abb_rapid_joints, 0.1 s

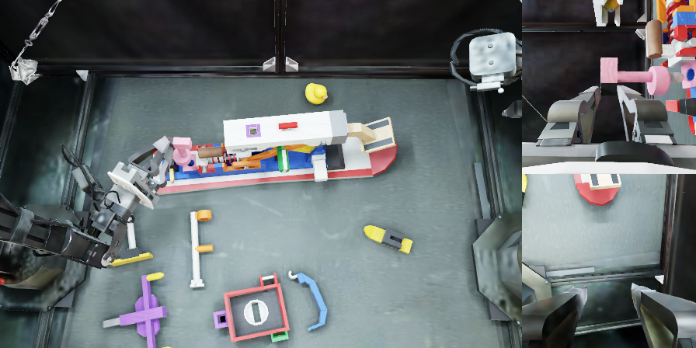R joints -58 -28 17 0 89 -56, 207 -332 286, 19 9 -98, 98 -2 19, 39. L joints -4 11 69 -70 -87 -79, 186 201 139, 91 -41 0, 0 0 -100, 19. Camera -127 -7 849, 35 5 -94, 3 -100 -4
T_ROB_R: MoveAbsJ [-57.6,-28.3,16.7,0.1,88.9,-56.1], vmax, fine, tool0;
T_ROB_R: g_MoveTo 38.9;
T_ROB_L: MoveAbsJ [-4.0,11.1,68.7,-70.3,-87.2,-79.3], vmax, fine, tool0;
T_ROB_L: g_MoveTo 19.4;

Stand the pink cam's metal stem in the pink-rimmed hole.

T_ROB_R: g_MoveTo 38.8;
T_ROB_L: MoveAbsJ [-4.6,12.5,67.6,-72.1,-88.2,-79.8], vmax, fine, tool0;
T_ROB_L: g_MoveTo 0.0;
